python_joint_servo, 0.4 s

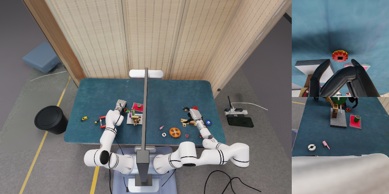R joints -4 -55 38 -111 -82 38 6, 364 -327 213, 21 80 -57, 97 -11 20, 96, tips -32 70 142, -40 153 147, -35 73 84, -48 74 69, -61 80 56. L joints -96 -109 57 -61 3 45 340, 529 181 36, -8 -49 -87, 99 -16 0, 49, tips 31 86 122, 52 130 139, 44 73 82, 57 75 69, 70 80 55. Camera -156 -2 1303, 54 -1 -84, -1 -100 1
right.servo_j([-0.063, -0.961, 0.658, -1.930, -1.439, 0.656, 0.097])
right.gripper.move(0.096)
right.move_thumb(-0.032, 0.070, 0.142)
right.move_index(-0.040, 0.153, 0.147)
right.move_middle(-0.035, 0.073, 0.084)
right.move_ring(-0.048, 0.074, 0.069)
right.move_little(-0.061, 0.080, 0.056)
left.servo_j([-1.673, -1.898, 0.990, -1.065, 0.059, 0.781, 5.933])
left.gripper.move(0.049)
left.move_thumb(0.031, 0.086, 0.122)
left.move_index(0.052, 0.130, 0.139)
left.move_middle(0.044, 0.073, 0.082)
left.move_ring(0.057, 0.075, 0.069)
left.move_little(0.070, 0.080, 0.055)

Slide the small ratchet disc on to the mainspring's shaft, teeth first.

right.gripper.move(0.103)
left.servo_j([-1.650, -1.947, 0.988, -1.000, 0.016, 0.754, 5.961])
left.gripper.move(0.055)
left.move_thumb(0.030, 0.086, 0.122)
left.move_index(0.052, 0.129, 0.139)
